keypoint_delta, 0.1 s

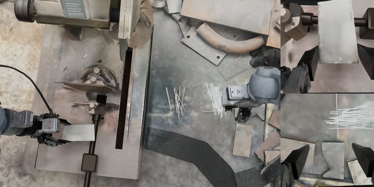R 332 1339 321, -6 100 0, -4 0 100, 70. L -232 1268 226, 62 79 1, 2 -1 -100, 55. Camera 1434, 0 96 27, 100 0 0

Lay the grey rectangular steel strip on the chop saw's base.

R531527510514500495515501504 L439517520501499545502498463
